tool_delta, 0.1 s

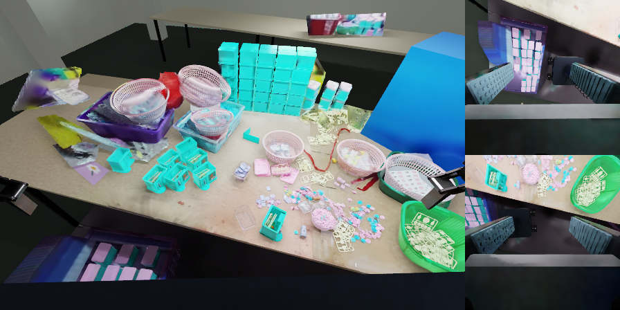R 458 386 216, -1 100 -3, 100 1 -4, 84. L -463 384 203, 2 100 1, 100 -2 3, 84. Base. Camera 845, 0 73 69, 100 0 0

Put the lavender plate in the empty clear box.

R500500500500500500500 L500500500500500500500 B510500504
